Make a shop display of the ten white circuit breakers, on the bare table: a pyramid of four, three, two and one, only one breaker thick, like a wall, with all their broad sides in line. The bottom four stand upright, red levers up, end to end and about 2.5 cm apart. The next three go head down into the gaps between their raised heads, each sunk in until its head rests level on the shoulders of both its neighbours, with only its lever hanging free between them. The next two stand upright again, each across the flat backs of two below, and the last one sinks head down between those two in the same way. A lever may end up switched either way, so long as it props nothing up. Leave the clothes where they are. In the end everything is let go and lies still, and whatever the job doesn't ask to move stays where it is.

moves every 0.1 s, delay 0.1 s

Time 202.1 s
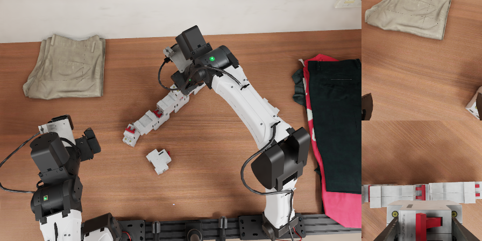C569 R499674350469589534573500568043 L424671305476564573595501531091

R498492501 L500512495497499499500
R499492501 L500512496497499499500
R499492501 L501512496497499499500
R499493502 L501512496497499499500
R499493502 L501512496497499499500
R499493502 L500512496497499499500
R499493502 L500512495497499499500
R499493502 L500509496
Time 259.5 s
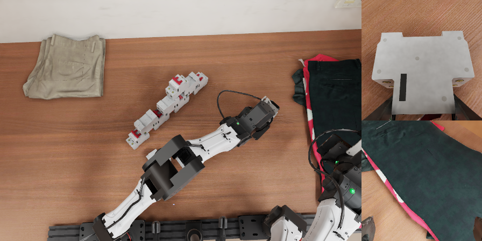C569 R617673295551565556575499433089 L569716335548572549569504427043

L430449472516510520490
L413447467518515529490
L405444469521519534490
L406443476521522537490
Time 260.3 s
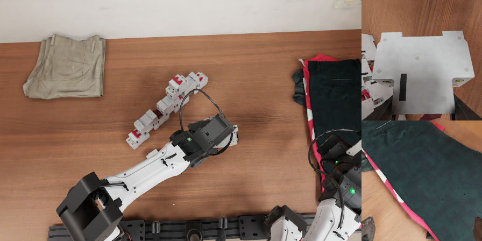C569 R617673295551565556575499433089 L517692314515583553517551416043

L433453509508525543490
L443451519505525542490
L449447527503525541490
L456445535499525541490
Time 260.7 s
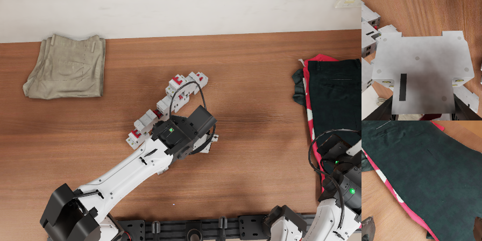C569 R617673295551565556575499433089 L495683315489586551472546416043

L459452540495524543490
L467461543491523541490
L472465542489521538490
L480473535492517529490
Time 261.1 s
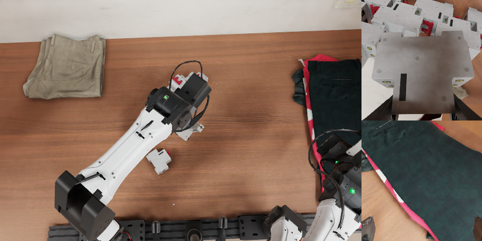C569 R617673295551565556575499433089 L483671326466582546439519423043

L486481528495514522490
L491495517498509514490
L494506511501505509490
L494508505502502506490
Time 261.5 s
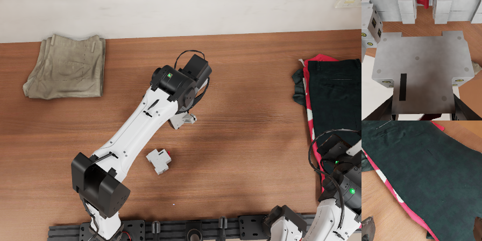C569 R617673295551565556575499433089 L481668335458578546428502431043

L491509499500501506490
L491503497500500506490
L491498498501499505490
L491495498501499504490
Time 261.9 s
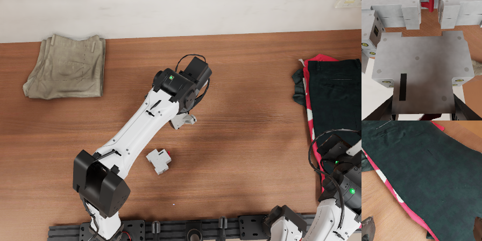C569 R617673295551565556575499433089 L481672336458578547426501433043

L492496498501499504490
L492495498501499504490
L492495498501499504490
L492496498501499504490
L492496498501499504490
L490496499503498506490
L487497500504498507490
L487504500504497507490
L488509499504497507490
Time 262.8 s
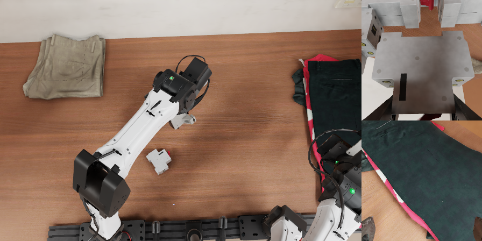C569 R617673295551565556575499433089 L480673336457577547426500433043

L489505498503497506490
L489504497503497505490
L490504498503498504490
L490506497503498504490
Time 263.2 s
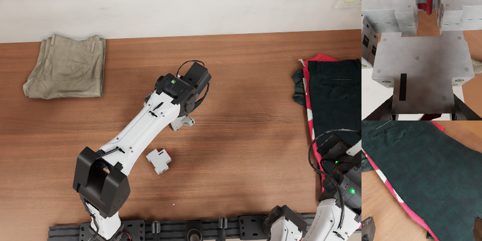C569 R617673295551565556575499433089 L480677337455575548426499432043

L490501496503498504490
L490498496503497503490
L491497497503497503490
L491496497504498503490
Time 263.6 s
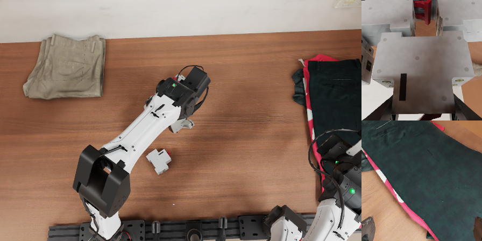C569 R617673295551565556575499433089 L479681336454575547426498432043

L493497497502498502490
L494497495501498500490
L495496495
L495496495
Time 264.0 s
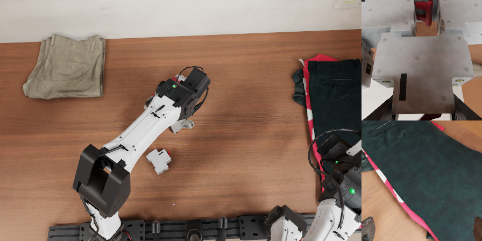C569 R617673295551565556575499433089 L479682336454575548427498432043

L495496495
L495496495
L495496495
L495496495
L495496495
L497496497
L498496499
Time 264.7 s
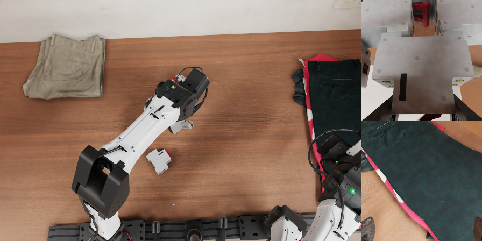C569 R617673295551565556575499433089 L479682336454575547427499431043

L498496499
L498496499
L498496498
L497496498
L498496498
L498496499
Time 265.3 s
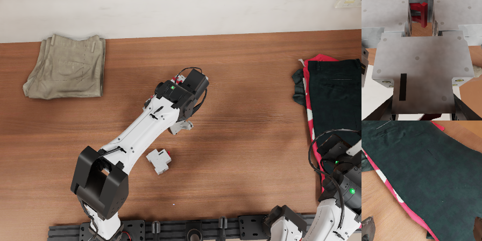C569 R617673295551565556575499433089 L478682335454575547428499431043

L498496499
L498496499
L498496499
L498496499
L499496499
L499496500
L499496500
L499496500502501501538
L499496500502501501538
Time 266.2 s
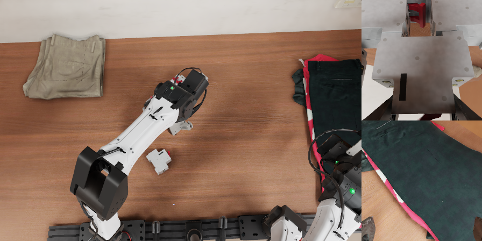C569 R617673295551565556575499433089 L478682335454575547428499431051

L499497500501500501522
L500499502
L501500502
hold
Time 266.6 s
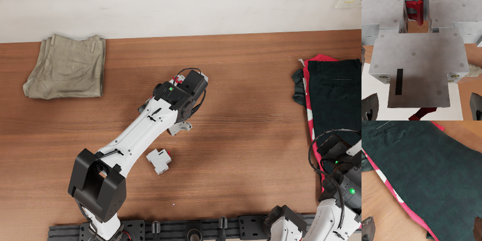C569 R617673295551565556575499433089 L477681334454575548428499431080

L501500502
L501500502
L501497502501501500500
L502494502502501499500
L502479501506501495500
L504465501511501491500
L502448497515501487500
L499441493516501486500
L498458486513498483500
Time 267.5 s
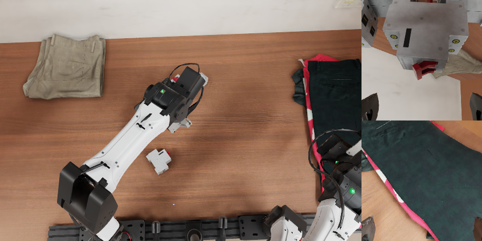C569 R617673295551565556575499433089 L477670334460572556428513432080

L498476482509495479500
L500512470501488469500
L503538462494482459500
L506555455489475452506
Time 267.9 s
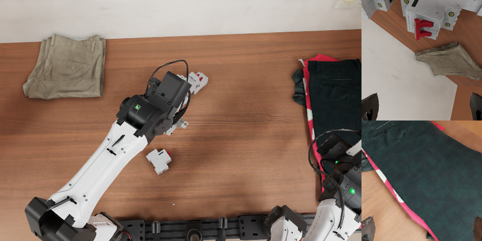C569 R617673295551565556575499433089 L474661326471573562439536429080

L510559451486470448506
L513559449483465446506
L514558448480461446500
L515557448477458447500
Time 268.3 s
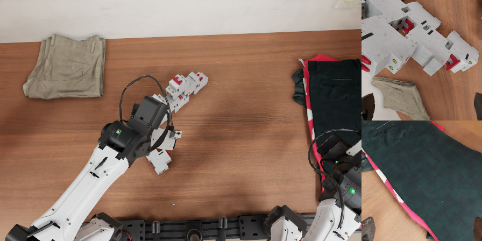C569 R617673295551565556575499433089 L472679311492588548485546413088

L515556447474456448500
L517551453475460454500
L518546459476465460500
L519538474482478471500
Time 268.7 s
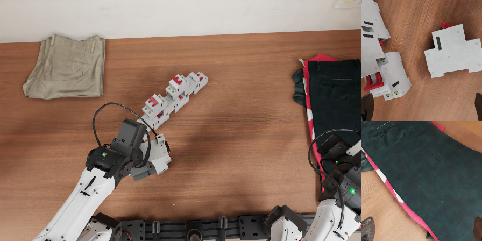C569 R617673295551565556575499433089 L472698297517593532542523412089

L518532485487488481500
L516521492492495488500
L511518493493499493500
L508512494494500496500
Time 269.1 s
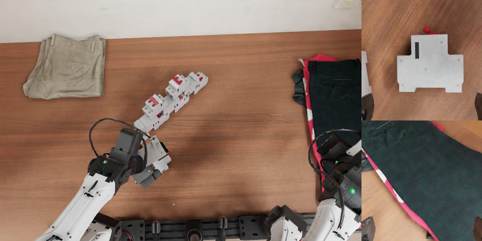C569 R617673295551565556575499433089 L475706293529592528558506419089

L507508495495501497500
L506506495496501497500
L507505496497502497500
L507505496497502497500
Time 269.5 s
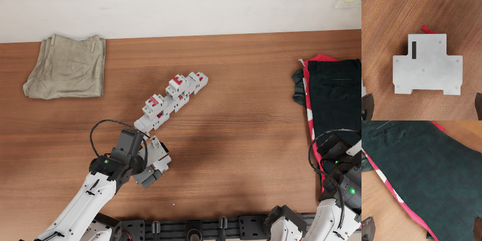C569 R617673295551565556575499433089 L475707293530592527559504419089

L506506495497502497500
L506506495497502497500
L506506495497502497500
L506505496497502497500
L506505496497502497500
L506505496497502497500
L506505496497502498500
L506505496497502498500
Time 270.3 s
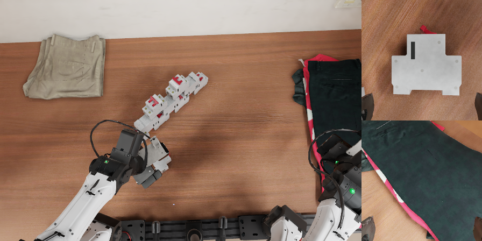C569 R617673295551565556575499433089 L475708293530592526559504419089

L505504496497502498500
L505504496497502498500
L505503497498502498500
L504503497498501498500
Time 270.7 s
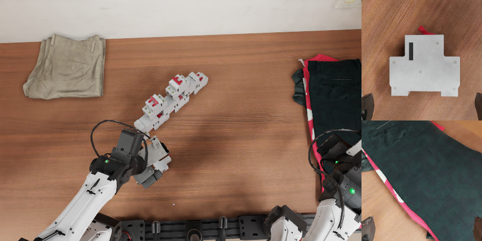C569 R617673295551565556575499433089 L476708293531592525559503419089

L504503497
L504503497
L504503497
L504503497
L504503497
L503503497
L502503498
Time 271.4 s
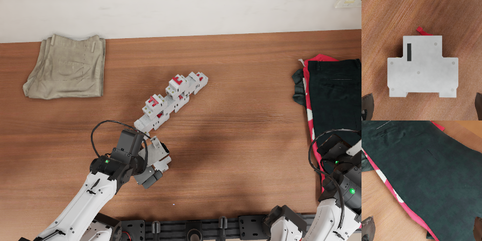C569 R617673295551565556575499433089 L476708292532591525559501419089

L501502499
hold
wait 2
L501505501
L502509502499501501500
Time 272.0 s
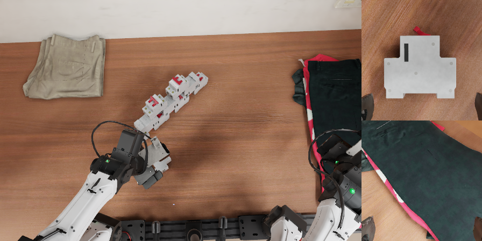C569 R617673295551565556575499433089 L477709292533591524558501419089

L502515503
L502517504
L501513502
L501512500
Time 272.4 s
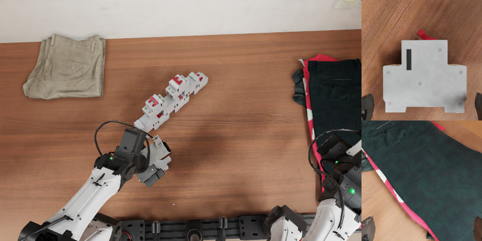C569 R617673295551565556575499433089 L477713294533591524558500419089

L501510501
L501511500
L501510500
L501507499
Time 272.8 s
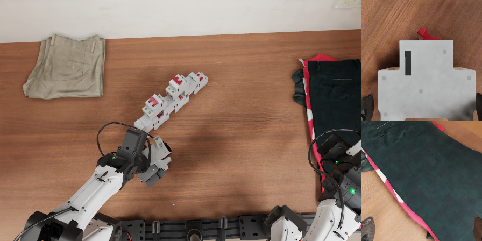C569 R617673295551565556575499433089 L478716295533591524558500419089

L501507499
L501508500
L500508500
L500504499
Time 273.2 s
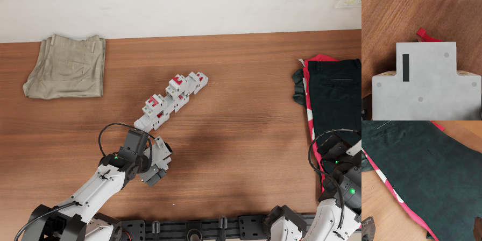C569 R617673295551565556575499433089 L478719295533591523558500419089

hold
hold
hold
hold
hold
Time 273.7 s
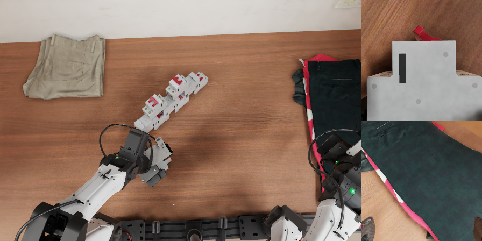C569 R617673295551565556575499433089 L479719295533592523558499418089

hold
hold
hold
hold
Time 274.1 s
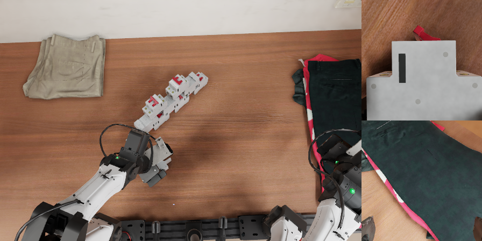C569 R617673295551565556575499433089 L478719295532592523558500418089

hold
hold
L501499501501500500477
L501499501501500499477
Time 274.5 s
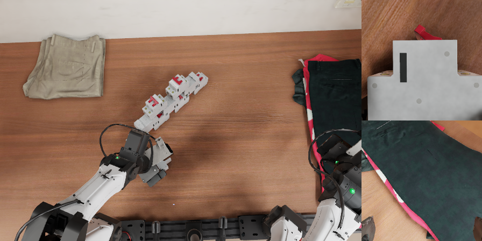C569 R617673295551565556575499433089 L478719295532592523558500419083

L500499501500499499490
L500499501500499499491
L500499501501500499491
L500499501501500499491
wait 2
L502485504502500499490
L503470507504500498490
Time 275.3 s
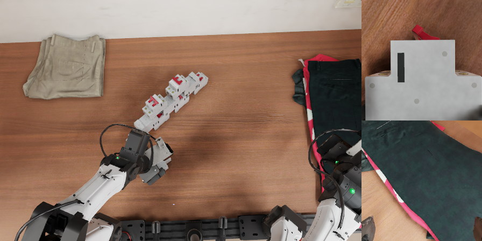C569 R617673295551565556575499433089 L478719294532592523558500419076

L503453510505501498490
L506439517509501498490
L509432528513508504490
L510433532514514511490
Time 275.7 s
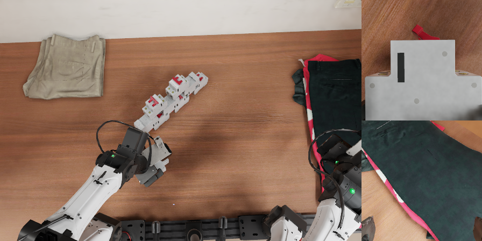C569 R617673295551565556575499433089 L477710292529594519558499418076

L511419543518525523490
L510407552522534534490
L509404562525539541490
L506407566526541546490
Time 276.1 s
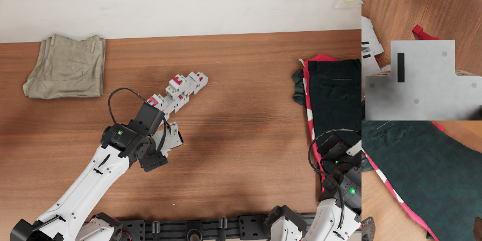C569 R617673295551565556575499433089 L481685301511597522532518407076

L502422565523540550490
L500431565522538553490
L498444564519535556490
L498451562517532559490
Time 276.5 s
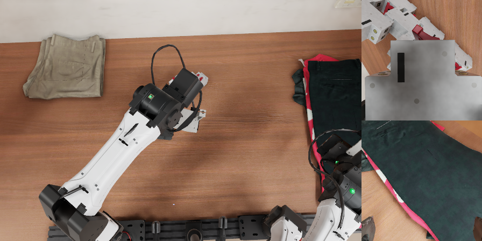C569 R617673295551565556575499433089 L486663319479589541479537409076

L498463561514527560490
L499470559512523561490
L496484548508517554490
L494494537505512548490
